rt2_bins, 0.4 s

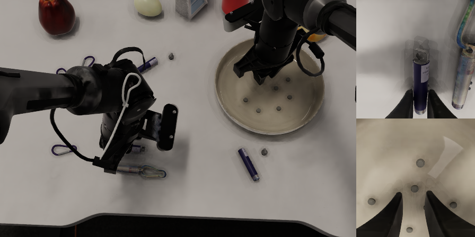R 397 -129 38, -2 -1 -100, 56 -83 -1, 21. L 244 137 21, 0 23 -97, -100 7 2, 12. Camera -9 -8 715, 41 5 -91, 7 -100 -2

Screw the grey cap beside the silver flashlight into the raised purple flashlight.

0 128 128 128 128 128 128 200 128 128 125 128 130 128 192
